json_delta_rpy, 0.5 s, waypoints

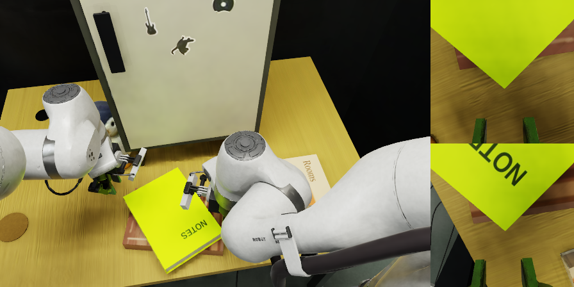R 240 -30 140, 2 4 -100, 94 -35 0, 32. L 398 252 143, -2 -5 -100, -93 36 0, 33. Camera -99 61 954, 58 -10 -81, -16 -99 0

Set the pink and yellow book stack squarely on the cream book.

{"right": {"position": {"x": 2.2, "y": 1.1, "z": -49.4}, "rotation": {"roll": 0.0, "pitch": 0.2, "yaw": 0.0}}, "left": {"position": {"x": -1.4, "y": -1.3, "z": -48.4}, "rotation": {"roll": -0.1, "pitch": 0.0, "yaw": -0.1}, "grip": 0.37}}
